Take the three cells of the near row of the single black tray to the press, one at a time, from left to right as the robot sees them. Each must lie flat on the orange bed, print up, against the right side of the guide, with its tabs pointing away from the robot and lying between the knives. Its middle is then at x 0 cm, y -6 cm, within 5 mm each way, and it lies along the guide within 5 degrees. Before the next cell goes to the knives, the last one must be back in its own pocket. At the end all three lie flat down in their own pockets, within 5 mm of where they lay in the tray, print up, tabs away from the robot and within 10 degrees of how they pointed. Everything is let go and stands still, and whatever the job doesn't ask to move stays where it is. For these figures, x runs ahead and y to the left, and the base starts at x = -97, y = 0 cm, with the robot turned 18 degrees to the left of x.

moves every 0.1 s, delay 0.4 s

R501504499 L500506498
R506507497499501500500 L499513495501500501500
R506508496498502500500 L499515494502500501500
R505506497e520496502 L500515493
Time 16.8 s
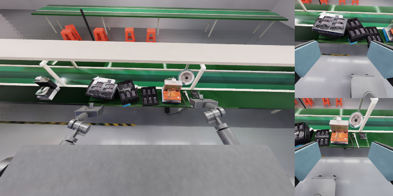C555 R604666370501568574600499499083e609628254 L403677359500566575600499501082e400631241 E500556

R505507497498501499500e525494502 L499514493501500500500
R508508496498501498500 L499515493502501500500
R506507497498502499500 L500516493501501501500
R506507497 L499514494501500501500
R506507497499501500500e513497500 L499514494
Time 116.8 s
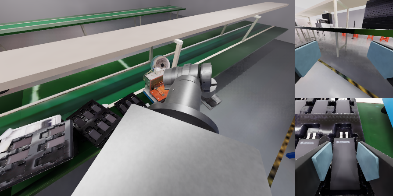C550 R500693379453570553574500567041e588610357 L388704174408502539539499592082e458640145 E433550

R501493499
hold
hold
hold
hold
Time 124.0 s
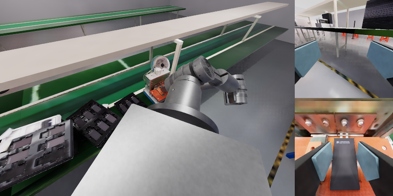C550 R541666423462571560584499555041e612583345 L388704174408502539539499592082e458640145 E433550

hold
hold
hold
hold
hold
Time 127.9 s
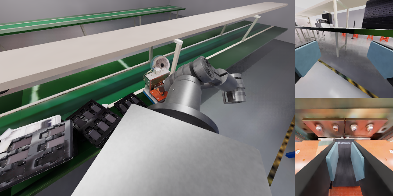C550 R538665421460571558583501556021e612583348 L388704174408502539539499592082e458640145 E433550

hold
R502503502
R503506503
R502505502
R500503500
R500502499
R500502500
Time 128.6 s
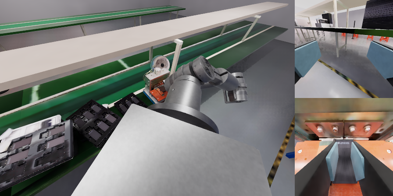C550 R538665422460571558583501556021e612582347 L388704174408502539539499592082e458640145 E433550

R500502500
R500502500
R504502502
R508501503
R506501502
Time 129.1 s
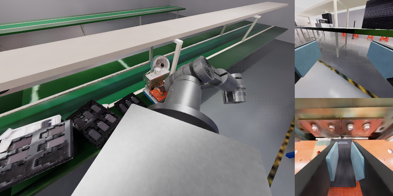C550 R538666422460571558583501555021e612583347 L388704174408502539539499592082e458640145 E433550

R505500502
R507500502
R507501502
R506501502
R506500502
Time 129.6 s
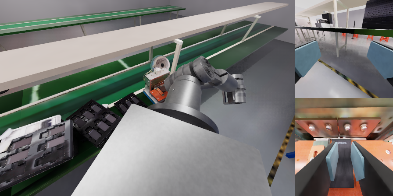C550 R540666423459570558583501556021e612583346 L388704174408502539539499592082e458640145 E433550

R506500502
R505500502
R503501501
R499497499
R495493498
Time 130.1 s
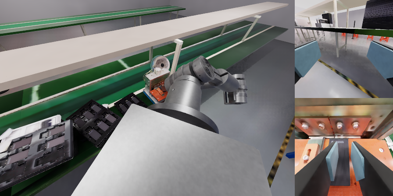C550 R542666424459570558583501556021e613582345 L388704174408502539539499592082e458640145 E433550

R493494498500500499526
R493495500500500499526
R496498500500500500512
hold
hold
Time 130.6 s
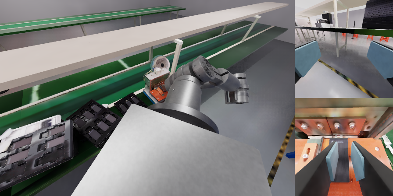C550 R543665424461571559583500555036e613581345 L388704174408502539539499592082e458640145 E433550

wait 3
R499503500
R498506499
R497507498
R497508498
R498505499
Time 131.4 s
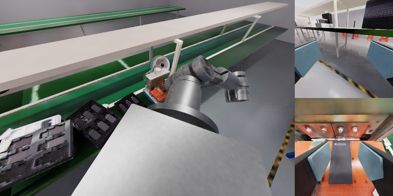C550 R541664424460571558583500556047e613580347 L388704174408502539539499592082e458640145 E433550

R499502500
R499502500
hold
R500501500500500500488
R500501500500500500488
